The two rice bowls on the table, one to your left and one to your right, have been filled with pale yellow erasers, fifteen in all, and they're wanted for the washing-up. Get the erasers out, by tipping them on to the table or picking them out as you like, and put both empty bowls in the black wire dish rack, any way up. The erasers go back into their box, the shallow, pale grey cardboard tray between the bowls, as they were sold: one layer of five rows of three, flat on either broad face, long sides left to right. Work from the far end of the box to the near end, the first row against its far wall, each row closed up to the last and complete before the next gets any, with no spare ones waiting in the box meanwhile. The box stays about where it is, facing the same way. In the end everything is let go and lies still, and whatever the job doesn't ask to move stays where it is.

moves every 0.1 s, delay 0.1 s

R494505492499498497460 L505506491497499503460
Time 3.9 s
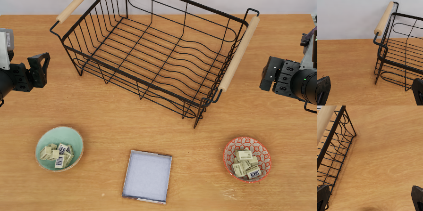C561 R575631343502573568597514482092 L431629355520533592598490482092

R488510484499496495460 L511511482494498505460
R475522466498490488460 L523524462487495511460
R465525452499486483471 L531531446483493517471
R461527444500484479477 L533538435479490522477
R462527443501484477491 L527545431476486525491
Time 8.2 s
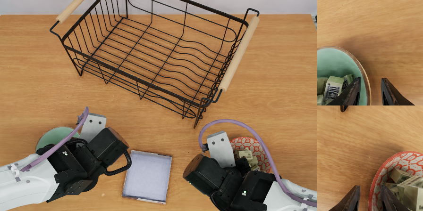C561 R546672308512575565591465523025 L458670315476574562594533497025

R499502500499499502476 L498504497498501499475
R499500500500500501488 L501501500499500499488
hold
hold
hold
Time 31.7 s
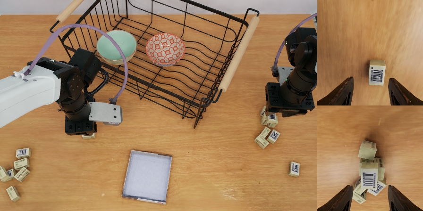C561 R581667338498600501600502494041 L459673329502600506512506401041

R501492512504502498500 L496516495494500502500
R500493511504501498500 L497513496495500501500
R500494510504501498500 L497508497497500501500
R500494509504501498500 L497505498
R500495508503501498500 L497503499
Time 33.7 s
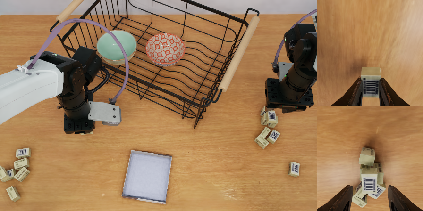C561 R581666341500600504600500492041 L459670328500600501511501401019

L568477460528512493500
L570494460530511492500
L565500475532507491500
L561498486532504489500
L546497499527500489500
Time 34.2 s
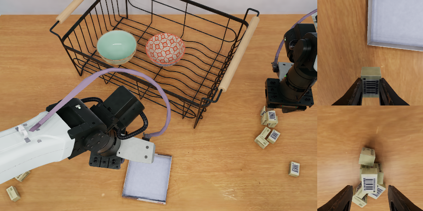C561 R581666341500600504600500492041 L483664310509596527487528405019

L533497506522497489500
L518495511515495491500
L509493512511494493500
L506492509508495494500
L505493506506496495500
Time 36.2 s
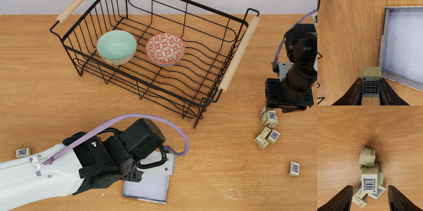C561 R581666341500600504600500492041 L493663310517586548493550414019

R498515493495499500500 L501523501497498507500
R499514496495499500500 L500523502496498508500
R499516496494499500500 L500521502497499507500
R499516495494499501500 L500518502497499506500
R499515496495499501500 L500517502497499505500
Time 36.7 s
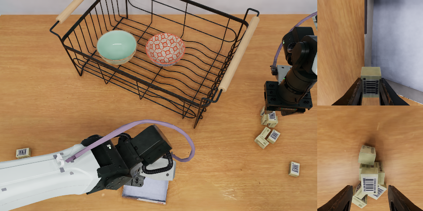C561 R581668339500600502600500492041 L492672309509589544489545411019

R499512497496499500500 L501513502498499504500
R500511497496499500500 L501511502498499504500
R500511497496499500500 L502507503
R499511496496499500500 L503504503
R500509497496499500500 L504501504
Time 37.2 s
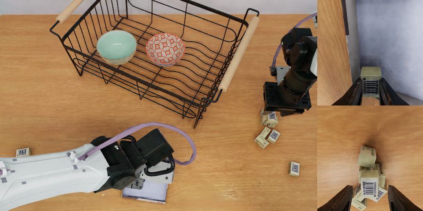C561 R581669340500600501600500492041 L491677308504591541487542410019

R500506497 L504501504
R500502498 L504500504
R500500499 L504500504
L503500503
L501500502
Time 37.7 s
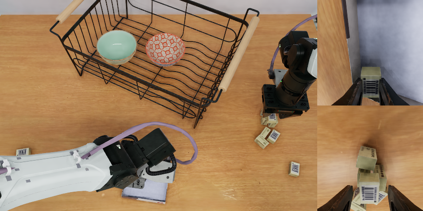C561 R581672339500600498600500493041 L492677309504591542487542410019

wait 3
L498498501
L497497502
L497497502
L498498501
L498498501
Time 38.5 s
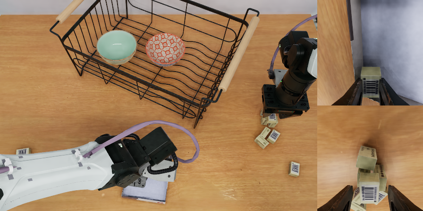C561 R581672339500600498600500493041 L492677309504591542487542410019

L498498501
L498498501
L498498501
L498498501
L499498501
L499498501
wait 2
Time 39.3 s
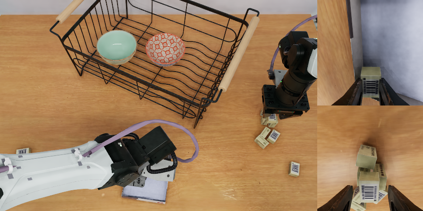C561 R581672339500600498600500493041 L491677310503591541487541410019

hold
hold
hold
hold
hold
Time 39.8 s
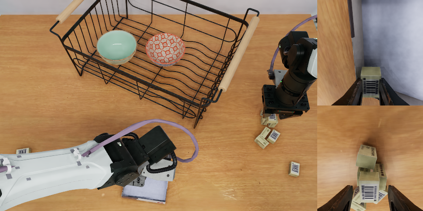C561 R581672339500600498600500493041 L491677310503591542487542410019

hold
L500501500
L499501501
hold
hold
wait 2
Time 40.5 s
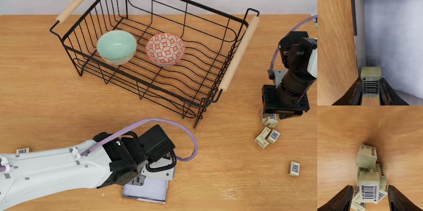C561 R581671339500600498600500493041 L491676310503591542487542410019

hold
R500499501501500500472 L501501499500501500514
R499500501501500500472 L501501499500501500508
R500500500501500500482 L501501499500500500505
R500500500501500500494
R500500500501500500494
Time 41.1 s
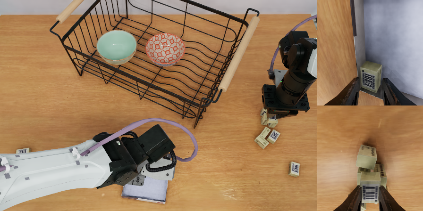C561 R581671339500600498600500493019 L491676310503591542487542410027

R500500500501500500494
R500500500501500500504
R500488500 L499490499500499499500
R500477500 L497480499499497499500
R500450500 L475471493499481494500
R500425500 L456465489498464490500
R498407497 L434475483496448486500
R497402489499499500500 L417492478494438485500
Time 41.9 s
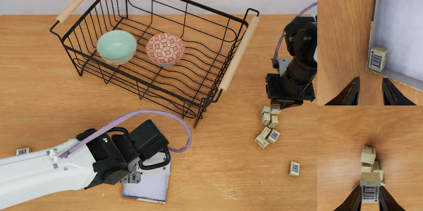C561 R581659343500600501600500493019 L487667309505590543505543410027

R475422472499487497500 L409509473491433486500
R455444459500475494500 L409513471490430486500
R434473448502463490500 L414510472491430484500
R427485450507457488500 L417508472492430483500
R430493457511456487500 L418509469491431482473
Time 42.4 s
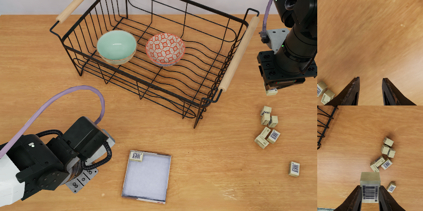C561 R564635335502600509598496519019 L456664302492592538576530443027

R432496469515456488500 L420509467491432482473
R431498477518457488500 L423510466490434482487
R430499480519457489500 L427511465489436481500
R428497481520457489500 L435517466489443481500
R428495482521456490500 L444522468490449481500
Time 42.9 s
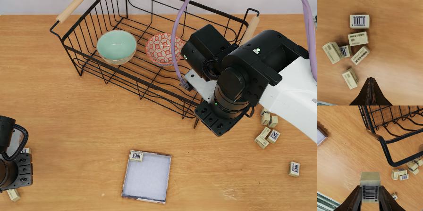C561 R533634317504597525567478571019 L423663295487595527596506527000

R432500484521459491500 L469528475491468485500
R435509486519461491500 L490530484493485489500
R455526496515473492500 L504523494495498493500
R471539505511484494500 L505515498498501496500
R488547511508494496500 L503508500
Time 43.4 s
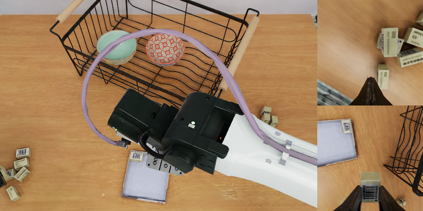C561 R508637306494590542521460589019 L411670288491598516578497562000

R493546513507498499500 L502507498
R493544513506500501500 L503507496497501498500
R493544513505500502500 L503507496497501498500
R492538513505501502500 L502507496497501498500
R493532512505501502500 L502505497
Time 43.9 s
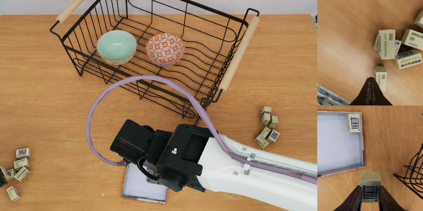C561 R508655306495590544516457589019 L411671288492598516579496562000

R493518512505501502500 L501502498
R495509511504501502500
R497503510504501501500
R500503509503501500500
R501504508503501499500
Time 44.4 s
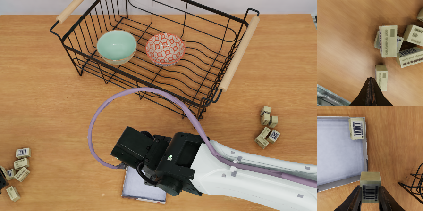C561 R506661307493589545517456588019 L412672288494599515579496561000

R502504507503501499500
R502504505
R502504503
R502502503
R501500502
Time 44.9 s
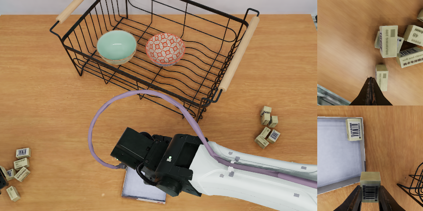C561 R506662308493588548516454587019 L412672288494599515579496561000

hold
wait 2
R498504501499501500500 L501505498498499499500
R494508502 L502510496495499498500
R495516501498501497500 L503515493491499497500
R497521501497501495500 L505520490488499495500
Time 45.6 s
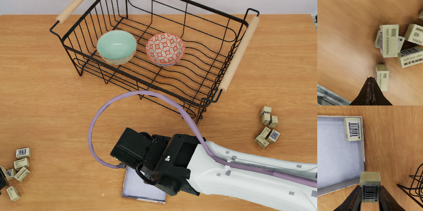C561 R506664308495588547516454587019 L412673287495599512579497561000

R498521500497501494500 L504518491489499496500
R499520500497501495500 L504514492491499497500
R498516500497501496500 L502508496495499499500
R498513500498501497500 L501504499
R497509500498501498500 L500502500
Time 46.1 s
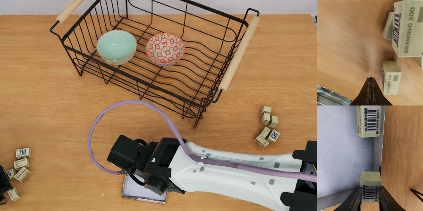C561 R507674308504590543511457590019 L413678284500600499579501562000

R497506500499501499500 L500502499
R496502501 L505501503
R495500501500501501500 L510501507
R495498501 L513499509
R496498501 L513497511
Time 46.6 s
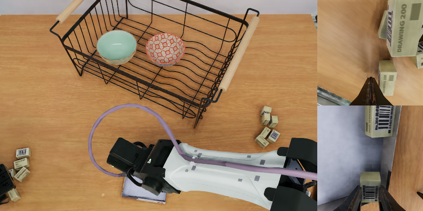C561 R508677307507591542510458590019 L415679284501600498579501561000

R496497501 L511494513501497501500
R496497501 L511491515502497501500
R496497501 L510489517502497501500
R496497501 L509489516502497501500
R496497501 L506491512501497500500
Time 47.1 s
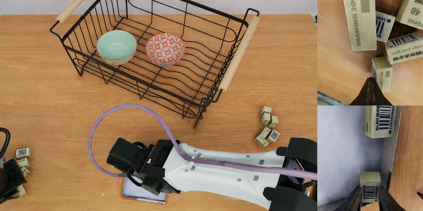C561 R508678307507591542510458590019 L420678288500600498580501561000

R497497501 L504492509501497500500
R499498500 L501482511507497501500
L500471514512498502500
L498472518519499503500
L496478520523500504500
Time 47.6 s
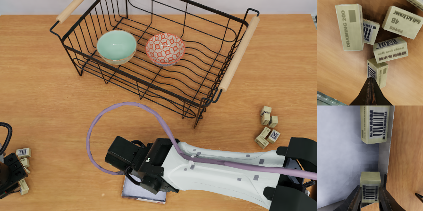C561 R507677308506590542511457590019 L421674291499600504578498562000

L497489514516500503500
L498498508508500502500
L500501505503500501540
L500501504501500501540
L500501503501500500530
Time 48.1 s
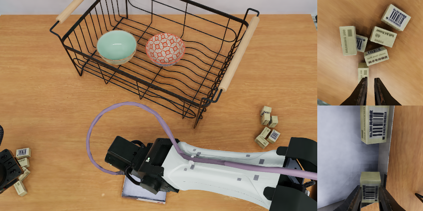C561 R507677308506590542511457590019 L420669294496598521578490562024

L500501503
L500501503
hold
hold
hold
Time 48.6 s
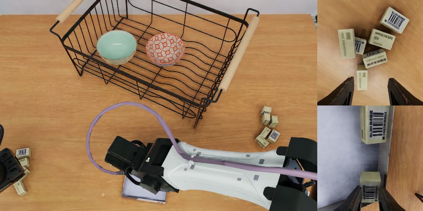C561 R507677308506590542511457590019 L420669295496598521578490562040

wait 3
R503501501
R506502502
R506502502
R505502501
R505502499
R504502498
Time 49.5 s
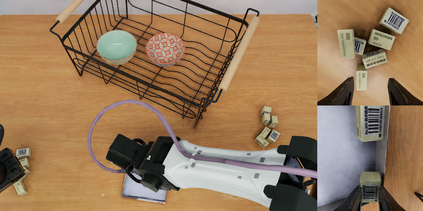C561 R507677309507591542512458590019 L420669295496598522578489562040

R504502498
R505502498
R504502498
R502501499
R499498501
R499498501
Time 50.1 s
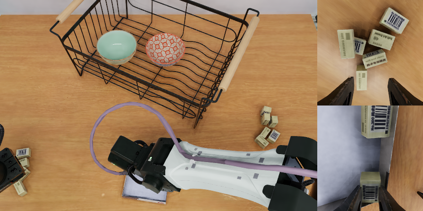C561 R509678308508591541511458590019 L420669295496598522578489562040

R499498500
R499498500
R499498500
R499498501
R499498501
R499498500
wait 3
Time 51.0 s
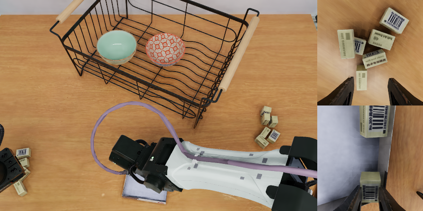C561 R509677308507591542511458590019 L420669295496598522578489562040

hold
R499500500500500500514 L500506497496502500496
R499500500500500500508 L500513494491503500500
R501487500500500500505 L501520490486503499500
R503475499500501500500 L501524487483503498500
R527466494498515504500 L501520488486503498500
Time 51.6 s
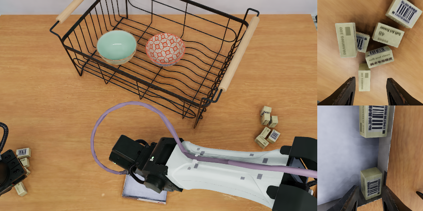C561 R509677308507591542511458590027 L420674293498599511578495562036

R550461490497530509500 L501515490489503499500
R578473485495544512500 L500507496495502499500
R596491479492553512500 L499502499
R602506477489556512500
R598511479489558513500
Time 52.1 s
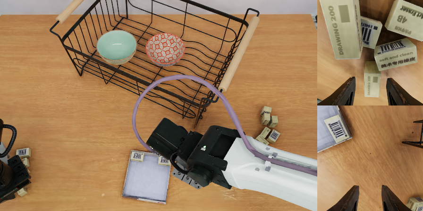C561 R530663307507592538552464578027 L421679289500600498579501562036

R595509486489558515500
R591507491490557516500
R589507497490555516514 L500499501501502500472
R585510500489552516514 L500499501500501500472
R576515502488546517509 L500489501500500501484
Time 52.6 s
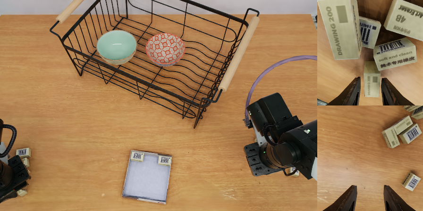C561 R570663307511596525597484517036 L421679289500600498580501560019

R568519504489541517500 L500478501
R540523505492524514500 L503461500500510510495
R518523508496512510500 L506448499499521519495
R500516508499501506500 L509456493497533531504
R495511507500498504500 L506470485494538540500
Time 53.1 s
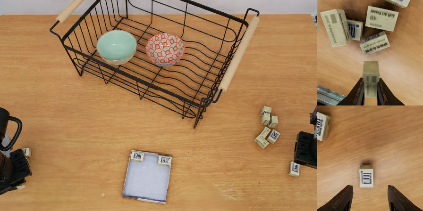C561 R594669307506599510595498470040 L424669292492600502588506546014

R495509502499498503500 L501485481494539547500
R496509499497499503500 L496490485496539550500
R496509498497499503500 L493494490500538550500
R496509497497499502500 L492498493502537549500
R497508497497499502500 L489501497504527538500
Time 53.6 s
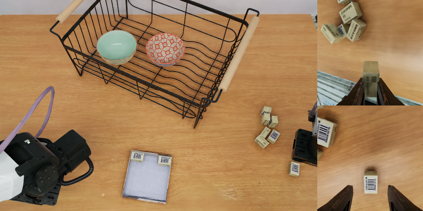C561 R593670309504599512596500471040 L433666286450585513584552486014

R498506498 L489503502506518527500
R500502500 L488504506508507515500
R499501500 L491508506508503509500
R500499500 L494511506507502505500
L496512506506501503500
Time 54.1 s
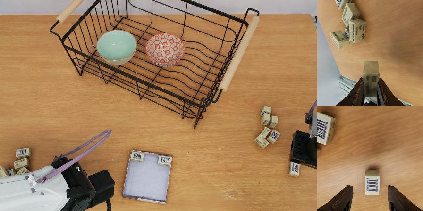C561 R593672308502599510596501471040 L431671284432570524563571470014

L497512506506501503500
L497511506506501503500
L496509505505501503500
L496506505505501503500
L496503505505501503500
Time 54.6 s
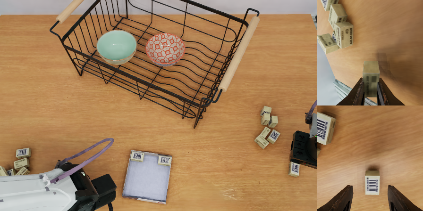C561 R593672308502599510596501471040 L431677284432569525563572471014

L496501504505501503500
L494499504505501504500
L494497503504501504500
L494496503504500504500
L494496503504500504500
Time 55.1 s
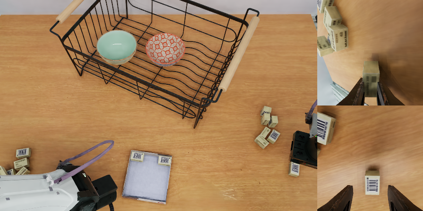C561 R593672308502599510596501471040 L431679285433570526564572471014

L494496503504500504515
L494496502503501504515
L496496502502501503512
L497497501
L499498500
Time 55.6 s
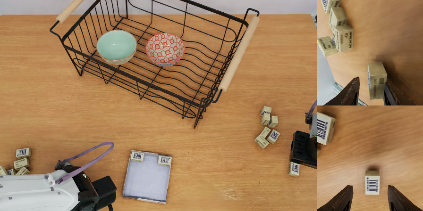C561 R593672308502599510596501471040 L430678285431567528562574473028

L499499499
L503489497499500499500
L506479496
L506477501495501478500
L507480507491502457500
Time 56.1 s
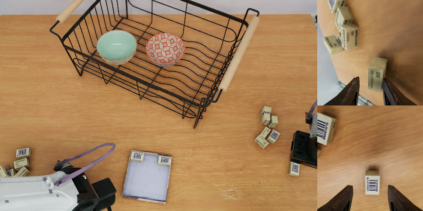C561 R593672309502599510596501471040 L430676285431566530561575472028

L503487510486504442500
L503496509483512439500
L513510507484521452513
L523518508488525460513
L529512511496524470508
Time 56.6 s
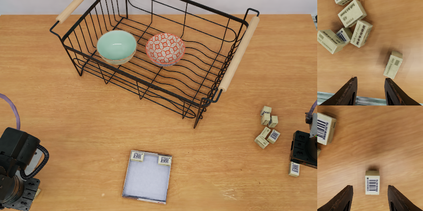C561 R593672309502599510596501471040 L424670286476596515594527480036

L528505514502521479500
L523500514505515486500
L518498514506510490500
L514498513506507492500
L512498512505505493500
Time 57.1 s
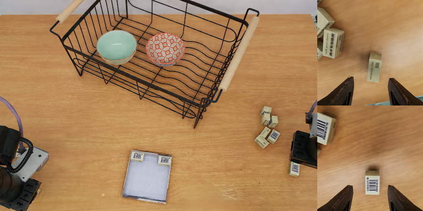C561 R593672309502599510596501471040 L428673286494599512593510465040

L510498511505504494500
L507498507504502495500
L504499505502501497500
L502500502
hold
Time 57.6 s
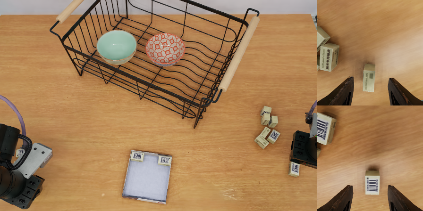C561 R593672309502599510596501471040 L431673289501599517592506461040

L499500499
hold
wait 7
R500505498498499500500 L506500497500502500460
R500510495496499501500 L513500496500504500460
R499516492493499501500 L512505493496504500478
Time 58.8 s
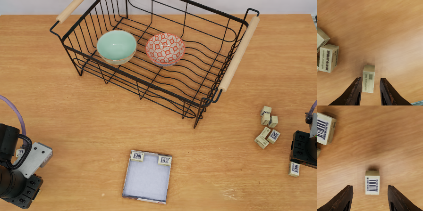C561 R593672309502599510596501471040 L431673289502599517591505460011

R498522489489499502500 L508510491492502501500
R498523488489499503500 L501514489489499502500
R498521488490499503500 L499517487486499503500
R498514491493499502500 L498515488487499502500
R499510493495500501500 L499512489489499502500
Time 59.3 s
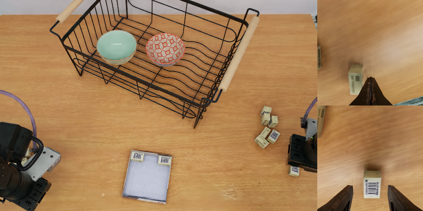C561 R592677307500600502596500472040 L434676286501600507590502457000

R499509494496500501500 L500507493494500501500
R500507495 L500503496
R500507495
R500507495
R500507495498500500472 L495500501
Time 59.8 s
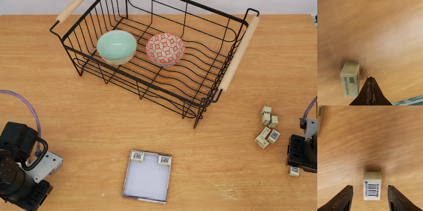C561 R592677307500600501596500473040 L433679284500600499590500457000

R500505496498500500472 L490500504
R499491496499500500482 L486498506
R498478497499500500494 L485496508
R477465494501489498494 L486493510
R456454493505478495494 L486490513502503500500
